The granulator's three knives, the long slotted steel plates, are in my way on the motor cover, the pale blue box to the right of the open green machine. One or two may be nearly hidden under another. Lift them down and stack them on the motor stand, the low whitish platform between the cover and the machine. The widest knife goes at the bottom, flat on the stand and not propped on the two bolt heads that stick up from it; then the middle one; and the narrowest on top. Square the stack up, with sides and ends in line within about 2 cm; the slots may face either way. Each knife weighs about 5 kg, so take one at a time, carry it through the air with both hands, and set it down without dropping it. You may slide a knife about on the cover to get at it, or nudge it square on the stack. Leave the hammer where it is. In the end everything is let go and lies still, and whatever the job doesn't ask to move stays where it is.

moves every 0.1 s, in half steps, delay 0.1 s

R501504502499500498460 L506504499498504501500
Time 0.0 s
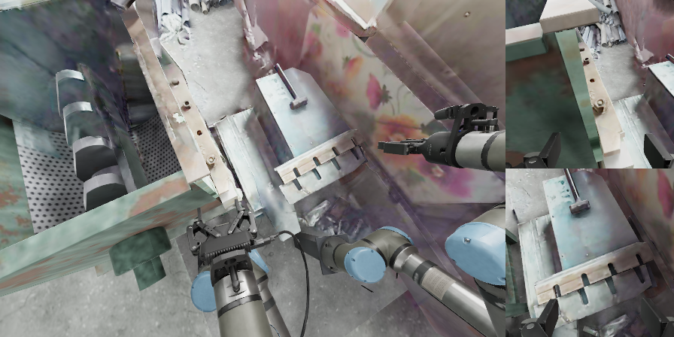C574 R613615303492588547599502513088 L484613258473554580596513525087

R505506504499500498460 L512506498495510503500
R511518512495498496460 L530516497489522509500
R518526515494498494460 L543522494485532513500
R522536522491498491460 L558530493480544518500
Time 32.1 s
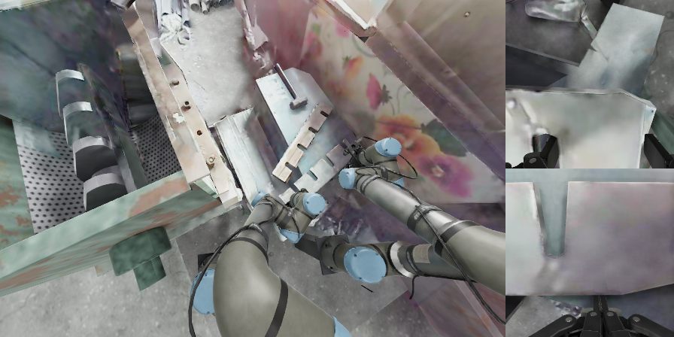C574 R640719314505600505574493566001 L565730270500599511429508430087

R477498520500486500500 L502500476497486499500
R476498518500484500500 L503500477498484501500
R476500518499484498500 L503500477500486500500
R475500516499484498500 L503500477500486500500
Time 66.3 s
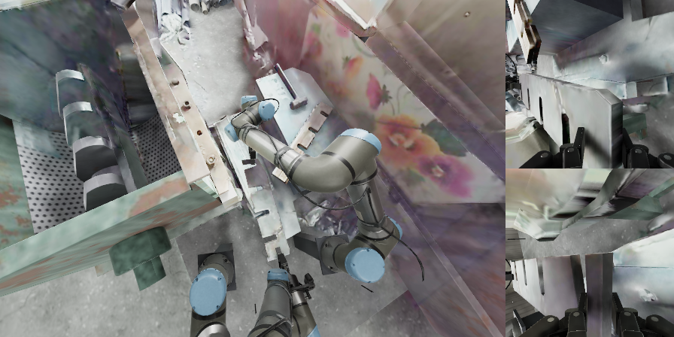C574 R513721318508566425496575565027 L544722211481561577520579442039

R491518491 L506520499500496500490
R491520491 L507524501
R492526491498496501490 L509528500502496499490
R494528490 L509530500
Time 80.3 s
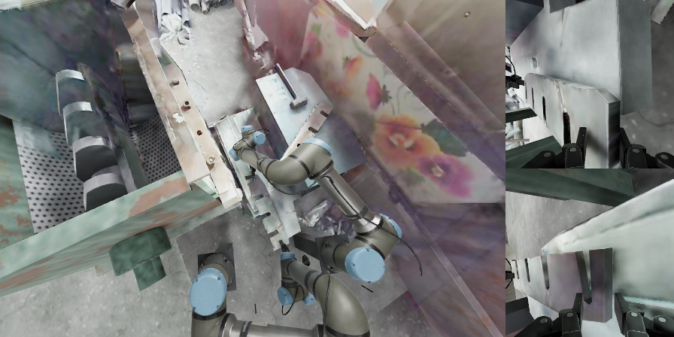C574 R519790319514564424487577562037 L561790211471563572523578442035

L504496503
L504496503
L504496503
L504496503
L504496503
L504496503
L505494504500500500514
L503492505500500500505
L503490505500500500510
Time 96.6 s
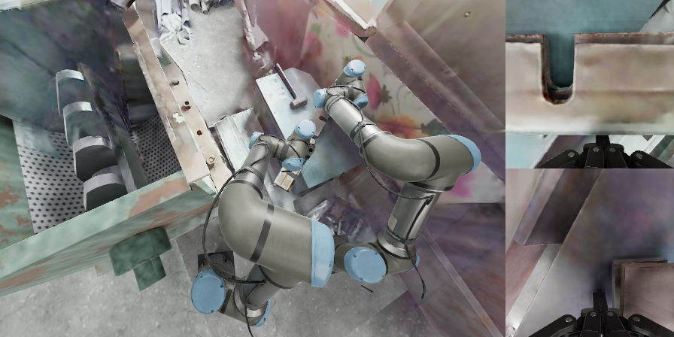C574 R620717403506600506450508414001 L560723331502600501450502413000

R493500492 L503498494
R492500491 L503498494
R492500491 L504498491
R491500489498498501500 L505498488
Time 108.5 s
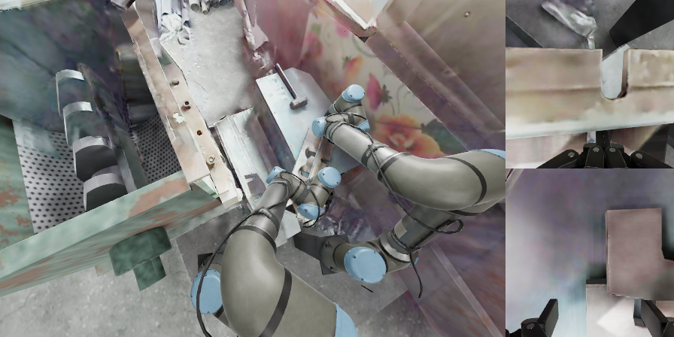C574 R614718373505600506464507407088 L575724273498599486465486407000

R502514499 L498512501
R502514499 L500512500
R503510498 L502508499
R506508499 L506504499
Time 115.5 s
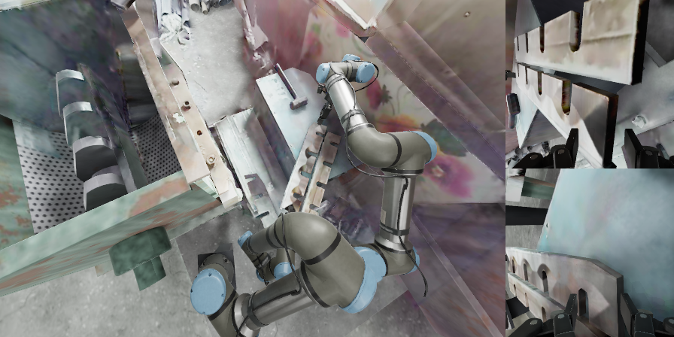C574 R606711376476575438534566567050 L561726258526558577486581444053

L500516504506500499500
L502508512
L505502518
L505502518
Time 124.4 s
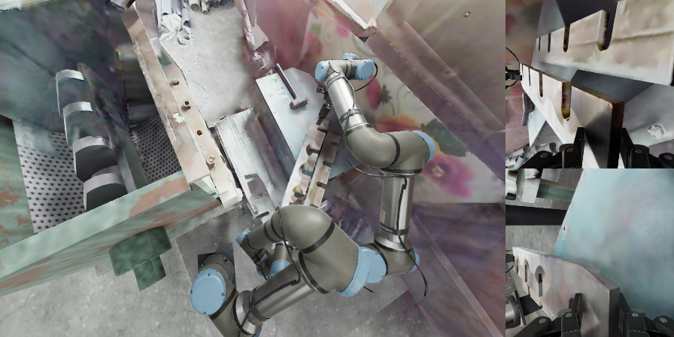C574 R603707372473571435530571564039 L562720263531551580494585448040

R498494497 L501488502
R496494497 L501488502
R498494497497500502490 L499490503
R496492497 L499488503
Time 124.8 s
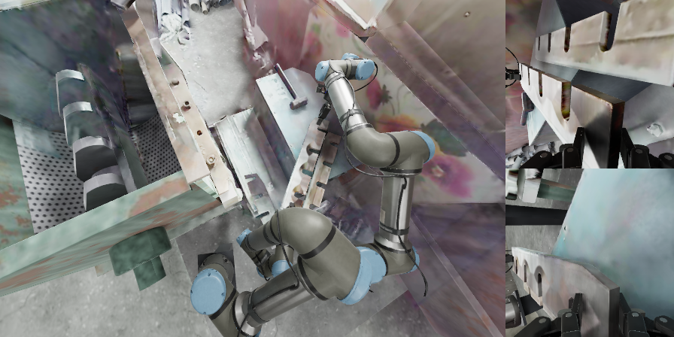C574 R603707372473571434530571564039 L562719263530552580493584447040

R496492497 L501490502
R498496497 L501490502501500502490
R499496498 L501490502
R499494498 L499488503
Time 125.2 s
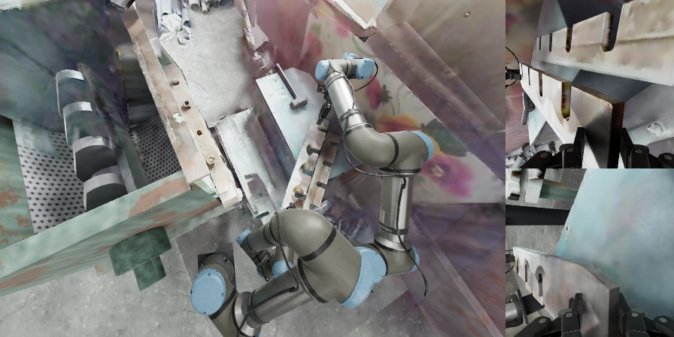C574 R603706372473570434529572563039 L562718263530553580492584447040

R498494497 L501490502
R498494497 L501490502
R498494497499500503490 L501492502
R497492499 L501490502
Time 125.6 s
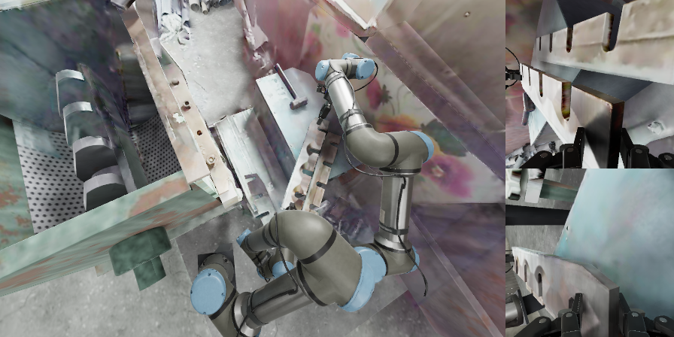C574 R603706372473570434529572563039 L561717263530553579492584447039

R497492499 L501488502
R499492498 L501490502
R499496498 L501494502
R499496498 L501496502
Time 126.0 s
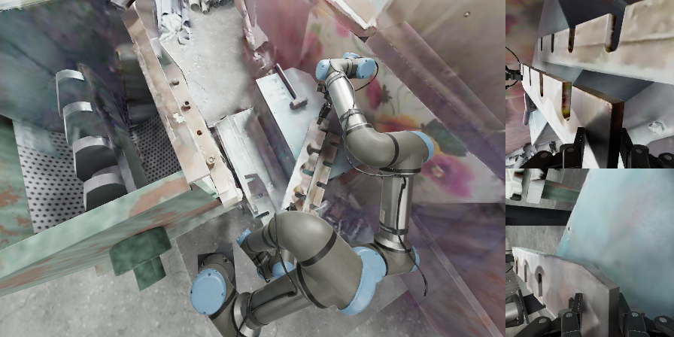C574 R603705372472569434529572563039 L561716262530553580492584447039

R498496497 L500496504
R498496497 L500496504
R498496497 L502496503
R498494497 L502494503
R498494497 L502494503
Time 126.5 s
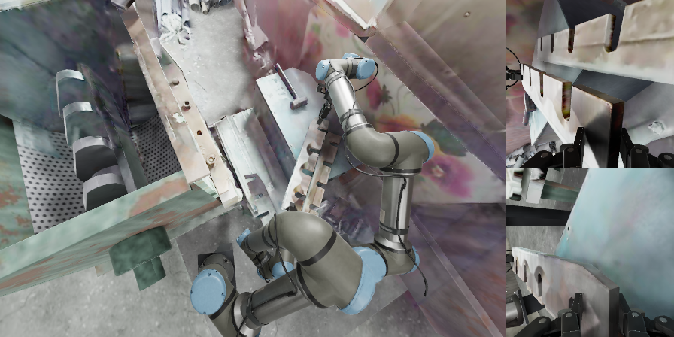C574 R603706372472569434529572563039 L561717262530553579492584447039

R498494497 L500494504
R496494497 L500494504
R496494497 L500494504
R496492497 L500494504
R498492497 L502494503
R493492495 L500494500500498500490
R489492492 L499492498
R482492492498498501490 L496492493500496500490
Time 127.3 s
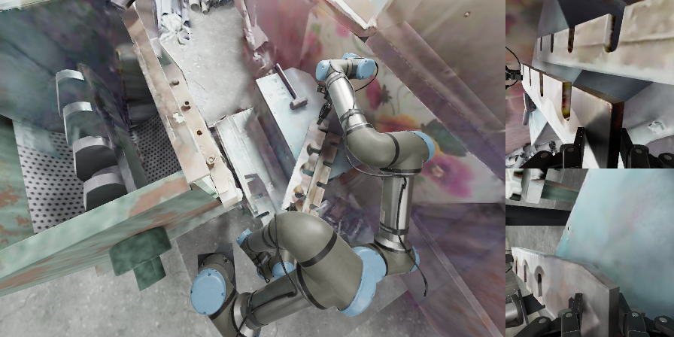C574 R603706372472569434529572563039 L561716262530553579492584447039

R476492490498496501490 L497492490
R471492489497494502490 L496492484500494500490
R471492484498494501490 L495490482
R468490484498494501490 L494490481500492500490
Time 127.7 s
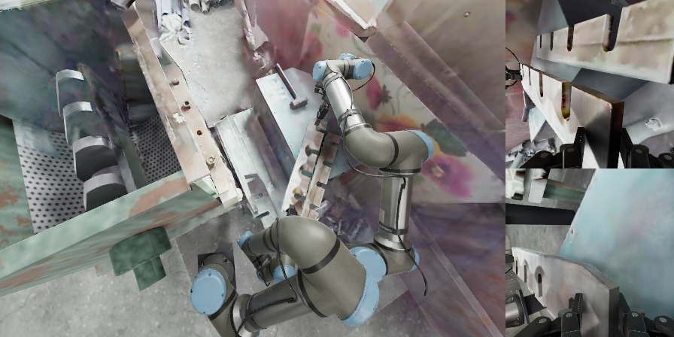C574 R599706371473569433527573563038 L561716260527554580493584446039

R468492484498494501490 L492490482500494500490
R471492489 L494492485500494500490
R472492486498494501490 L494490485500494500490
R471492484 L495492482500494500490
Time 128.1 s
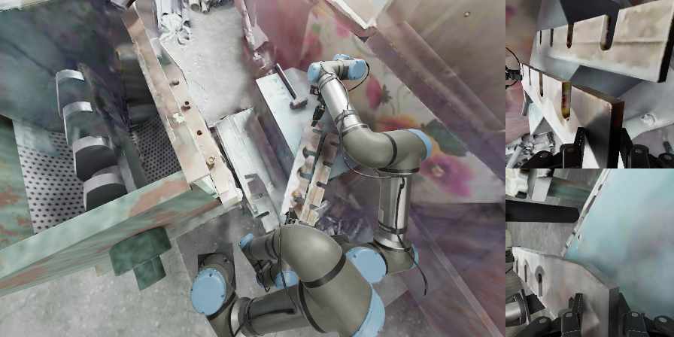C574 R594705368475568431524573564038 L559715256524554580494584445039

R465492483498494501490 L494490481499492498490
R478492489 L494494490
R476492490498496501490 L494494490
R477492488498494501490 L493494488500496500490
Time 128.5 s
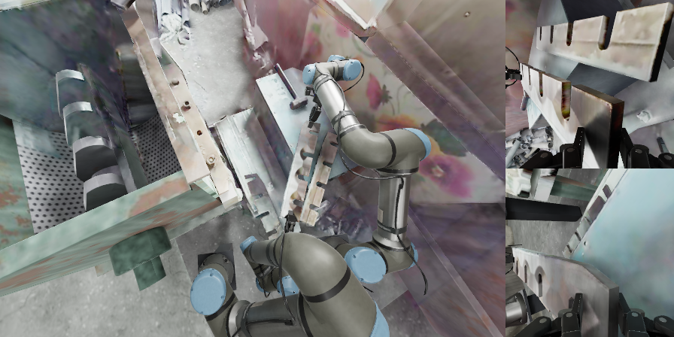C574 R590705366477568430523574564038 L558714253522555581497583445039

R468494484498494501490 L492492482500494500490
R474492487 L497494486
R476494486500496500490 L495494487500494500490
R473494485500494500490 L495494487500494500490
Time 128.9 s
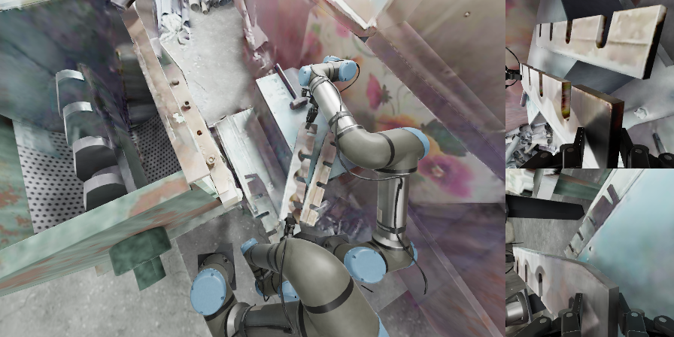C574 R585705364479567429520574564038 L557713250520555581498583444039

R465494483498492501490 L493492483500492500490
R475494489 L496494489
R476494486 L495494487500494500490
R474496487498496501490 L495494487
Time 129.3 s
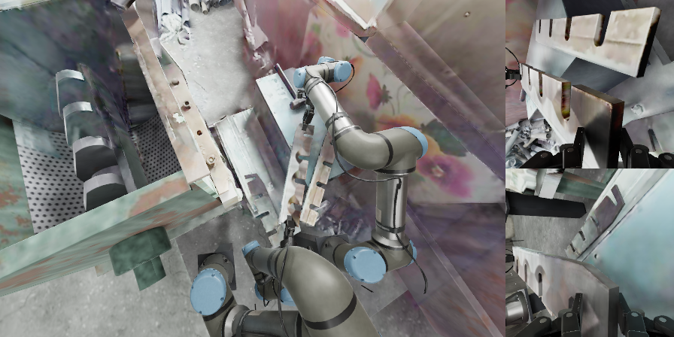C574 R581705362481567428518574565038 L556713247517556581500583444039

R467498482498494501490 L493494483498494501490
R475494489 L494494490
R477496488498496501490 L496496489500494500490
R474496487498496501490 L493496488500494500490
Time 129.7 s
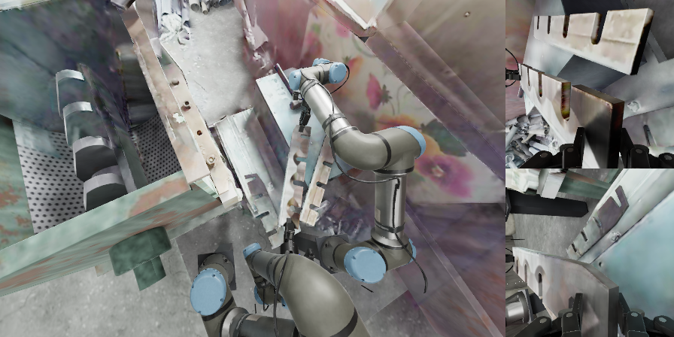C574 R576706360483567427516575565038 L555713244514557581501582443039

R468498484498494501490 L494496485500492500490
R470498483498494501490 L494494485500494500490
R468498484498494501490 L494496485500494500490
R472498486498494501490 L495494487500494500490
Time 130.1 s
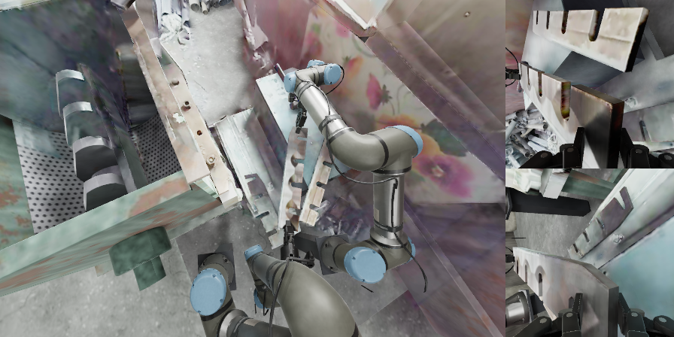C574 R571707357486566426513575565038 L554713241511557581502582442039

R471500484498494501490 L493496488500494500490
R471500484498494501490 L495498487500494500490
R473502485 L495498487500494500490
R472500486497494499490 L495496487500494500490
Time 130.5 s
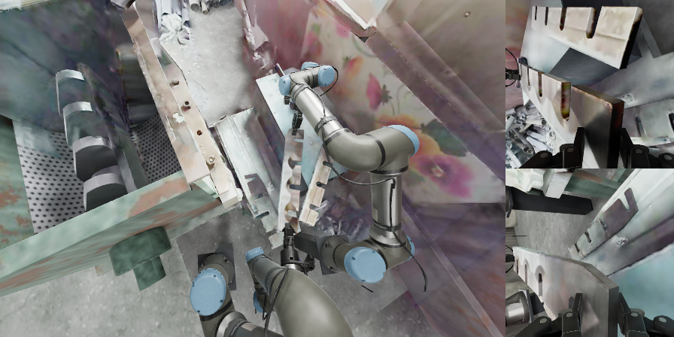C574 R567708355488565425511576564038 L553713238509558581504581442039

R473502485 L496498489500494500490
R474500487498494501490 L495498491
R475504484 L496500489500494500490
R471502484498494501490 L496498489500494500490
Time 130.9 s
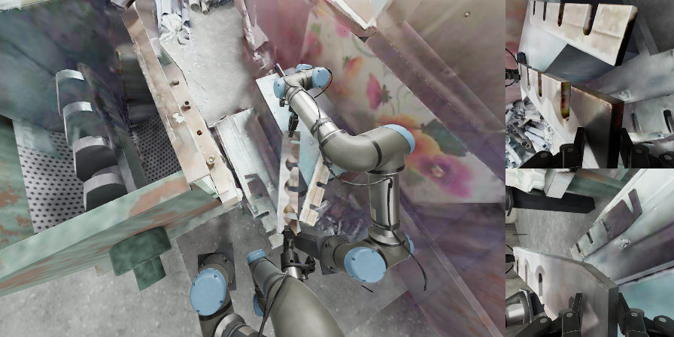C574 R563709353490565425509576564038 L553713236506559581506581441039

R473502485 L496498489500492500490
R472502483497494499490 L495494487502490499490
R476506486497494499490 L495500491503494501490
R475508484498494501490 L497502490500496500490
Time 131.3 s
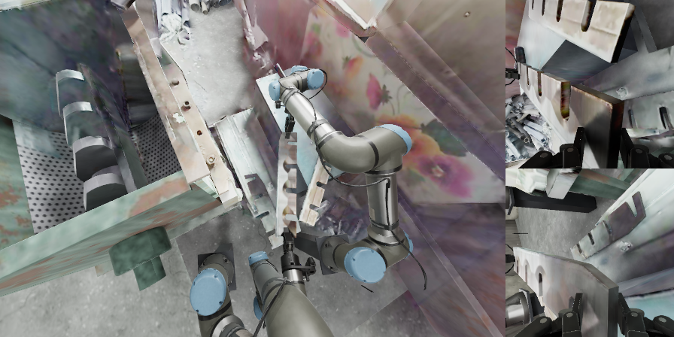C574 R558710351492565424507576564038 L552714233503559581508580441039

R478510485498494501490 L498502492500494500490
R475508484498496501490 L497500490500494500490
R473504485496496500490 L497500490500494500490
R475508484496496500490 L497502490500494500490
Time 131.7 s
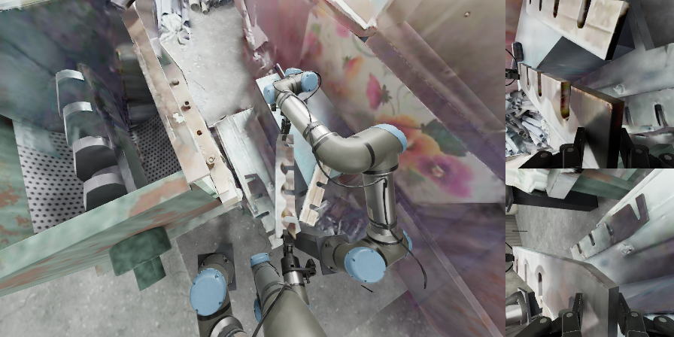C574 R554712349494564424505577564038 L551715231501560580509580440039

R475512484496494500490 L499504489
R474510482498494501490 L499504489500494500490
R474512482497494499490 L497504490
R477512483 L497506490501494502490
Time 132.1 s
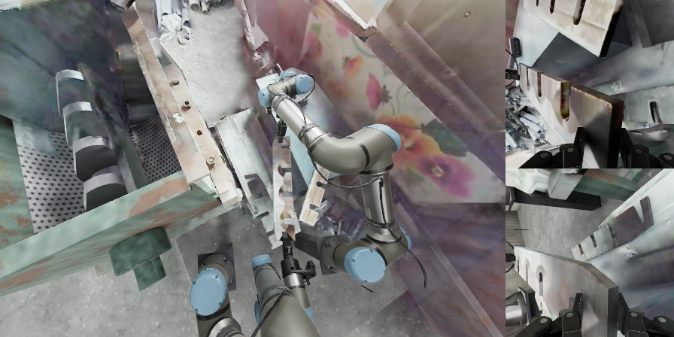C574 R550714347497563423503577563037 L551716229499560580511579440039

R473512481497494499490 L499508489501494502490
R462516473498492501490 L498512488501494502490
R474514478497494499490 L500508491502494499490
R475518480496494500490 L498510492502494499490
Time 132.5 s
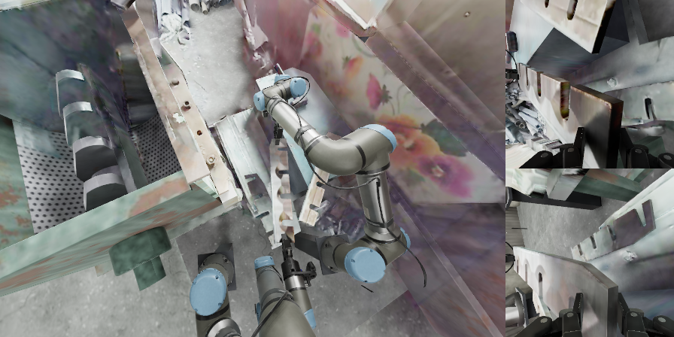C574 R545717344499563423500577563037 L550719226496561579513579440039

R482512485 L499506494
R482514485 L499508494501496502490
R481514483497496499490 L500510491501496502490
R476520481 L499514489501494502490
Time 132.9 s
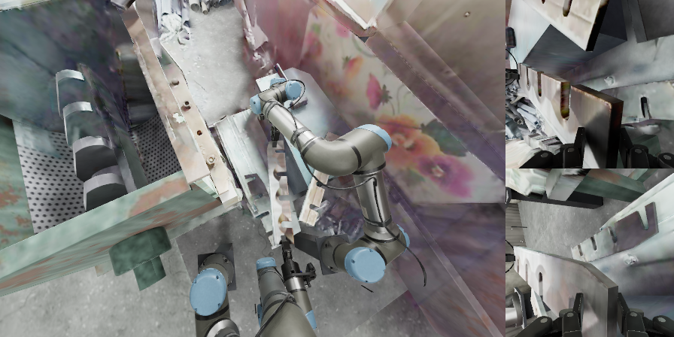C574 R542720342501562422499578562037 L550721224494561579514579440039

R482516485497496499490 L500510491
R485516485497496499490 L499512494
R484518484 L501514493501496502490
R480520481498494501490 L500518491
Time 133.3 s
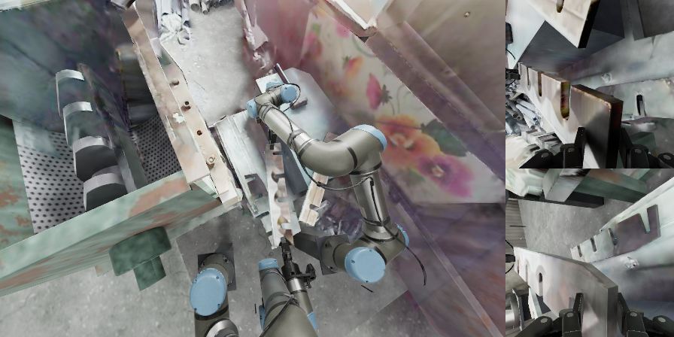C574 R539723340503562422497578562037 L550724222492561578515579440038

R485516485 L501512493
R483516486498496501490 L499514494501496502490
R485518485497496499490 L501514493
R480522481 L500520491501494502490
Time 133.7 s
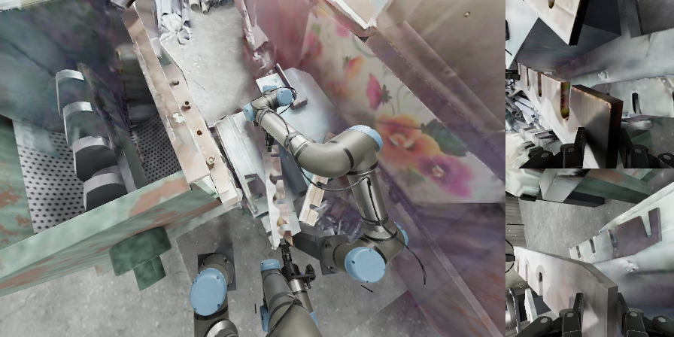C574 R536727338505562422495579562037 L550727220489562578517578440038

R487516485497496499490 L499514494
R478524478498494501490 L501518493501496502490
R473528472498492501466 L501520493501496502490
R462532461497490499468 L501526493
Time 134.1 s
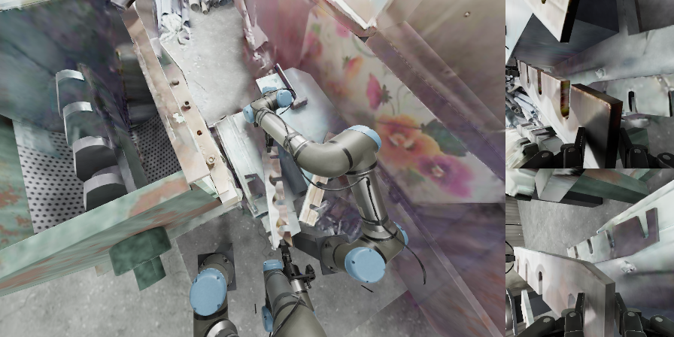C574 R537729338504562422495578562033 L550730219487561578518579441037

R465528462496490500468 L500518496
R500500500500500500468 L500500500500500500461
R500500500500500500472 L500500500500500500461
R505488504500500500473 L500488504500500500462
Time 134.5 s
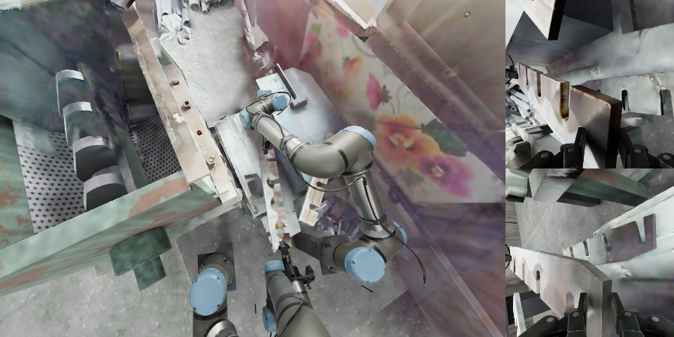C574 R533733337506564423492577563028 L551732217487563577519577440038

R505484504500500500473 L499490503
R503486505 L498490501
R498490505 L497490504
R503484510 L498480508
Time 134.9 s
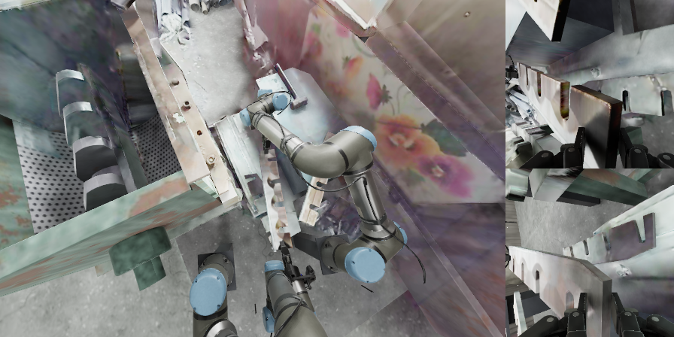C574 R533732338506564423492577563028 L551731217487563576519577439038

R508478514 L498472513
R515476515 L498470513
R514470513 L498480508
R510478510 L498482508
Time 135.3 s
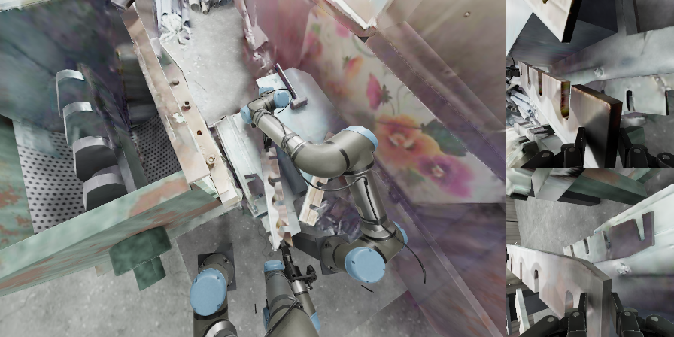C574 R535729340506564423492577563028 L550727218487563576519577439037

R509476511 L499480510
R512472514 L498472513
R514470513 L498470513
R509478509 L497480511
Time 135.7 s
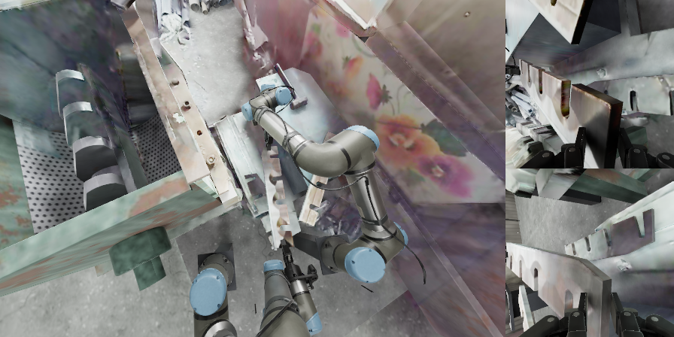C574 R537726341506564423492577563027 L550724220487563576519577439037

R505486504 L499488507
R501492502 L497496504
R500492500 L499498503
R500492500 L499498503
R497496499 L499500503
R496500497 L498502501
R494504494 L500506500
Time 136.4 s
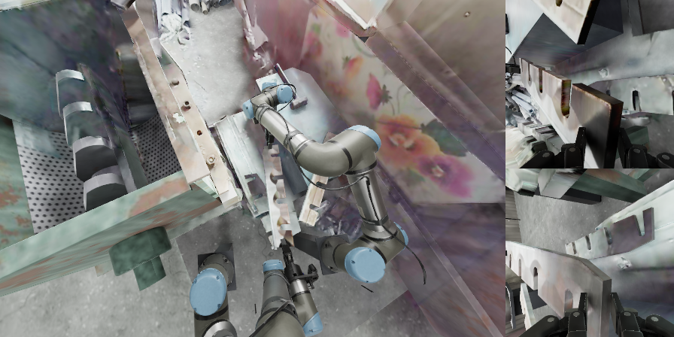C574 R538725342506564423492577564027 L550722220487563576519577439037

R493506492498498501490 L499508498503498501490
R493506492 L499508498
R494502494
R497504495 L498502501
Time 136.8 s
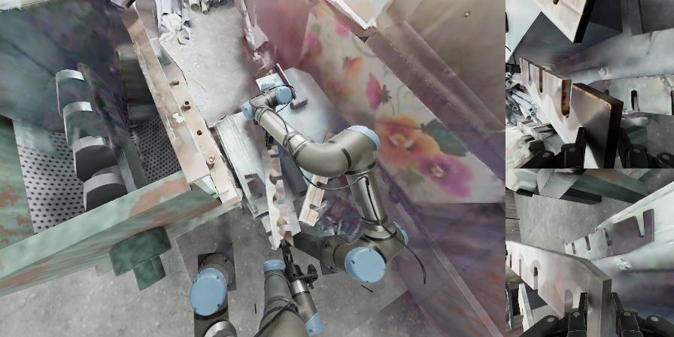C574 R537726342506564423491577563027 L550724220487563576520577440037

R497504495 L501502502
R494506494 L500504500
R494506494 L501504502501498502490
R494506494 L500504500
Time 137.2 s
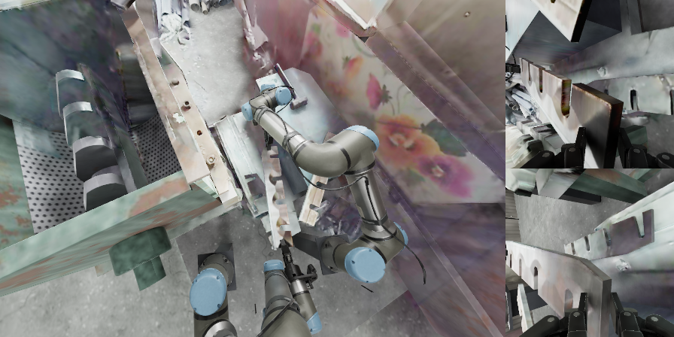C574 R536727341506564423491577563027 L550725219486563576520577440037

R497504495
R496502493497498499490 L500504500
R496502493
R496504493 L500504500
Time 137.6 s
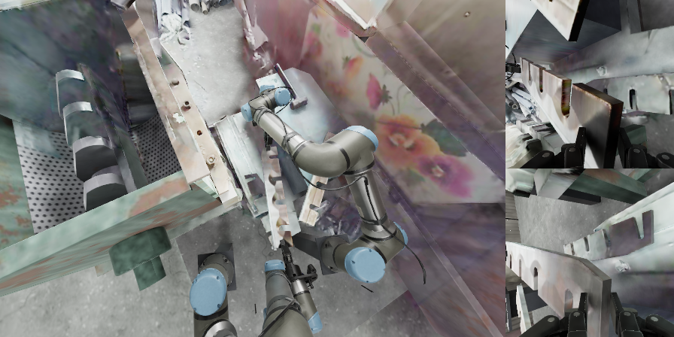C574 R536728341507564423491577563027 L550726219486563576520577440036

R499502494
R497504495 L500504500
R496504493
R496502493 L500502500
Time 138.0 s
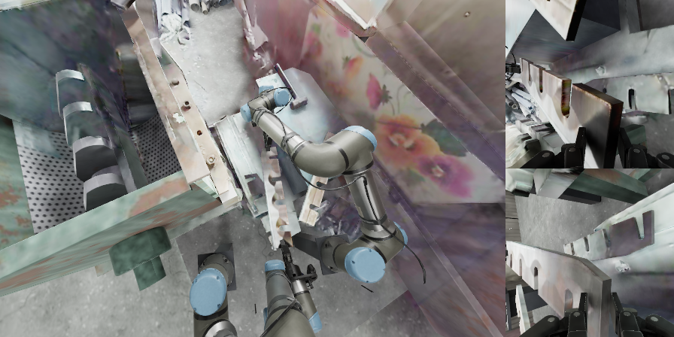C574 R535729341507564423491577563027 L550727219486563576520577440036

R497500495 L501500502
R497500495 L501502502
R496502493 L501502502
R496502493 L500502500501498502490
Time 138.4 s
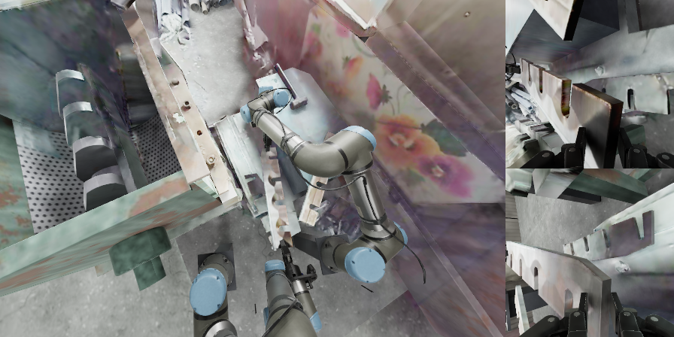C574 R535730340507564423491577563027 L550727218486563576520577440036

R497500495
R498498497
R500498496 L499498503
R500498496 L499496503
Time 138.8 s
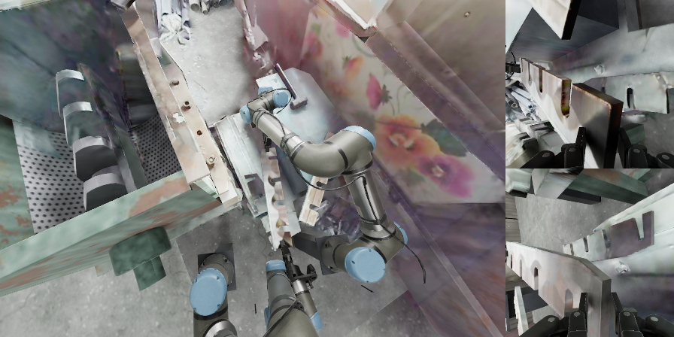C574 R535730340507564423491577563027 L550728218485563576520577440036

R500498496 L499496503
R498496497 L499496503
R498496497 L499498503
R498496497 L499498503
R497500495498498501490 L499500503
R496504493 L498504501
R492510491 L499510498
R491514489 L499512498501498502490
R489518485497498499490 L500516496
R488520486498496501490 L500518496501496502490
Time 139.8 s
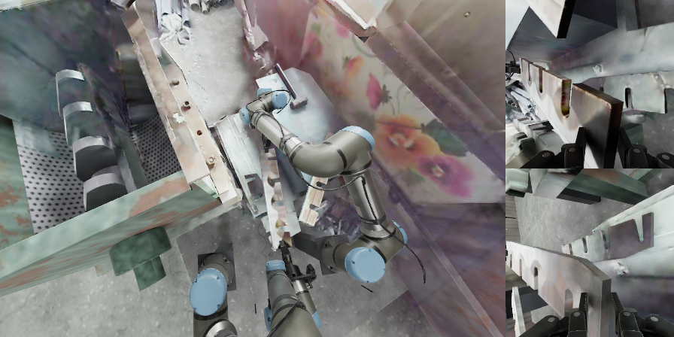C574 R534732339507564423490577563027 L550730218484563576520577440037

R488524482 L499524494
R486524483498496501490 L501524493501496502490
R488526482 L501526493
R485526481497496499490 L501524493501496502490
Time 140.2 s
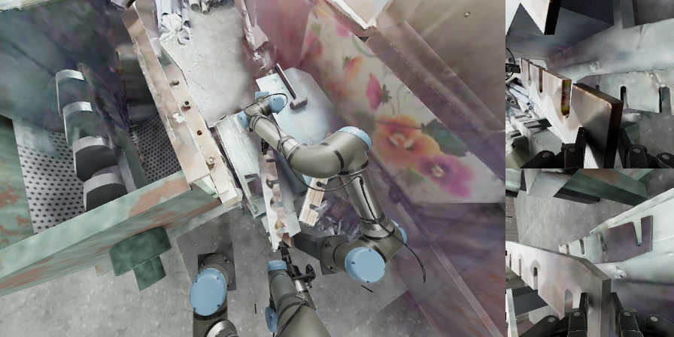C574 R531736337509564424488577563027 L550734216483563576521577440037

R486526483 L499526494502496503490
R485526481497496499490 L499526494
R488526482497496502490 L499526494502496503490
R488526482 L499524494
